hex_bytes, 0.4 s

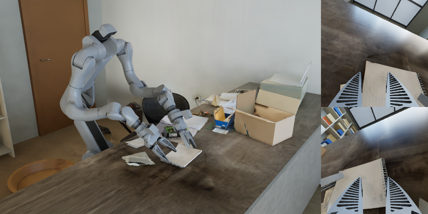R 56 819 1473, 74 65 -19, -55 40 -73, 69. L 182 823 1586, 44 70 -55, -47 -34 -81, 70. Camera 856, 0 34 94, 100 0 0

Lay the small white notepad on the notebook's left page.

7E779981A8007F98016A77DE87E8107E680D8246A8
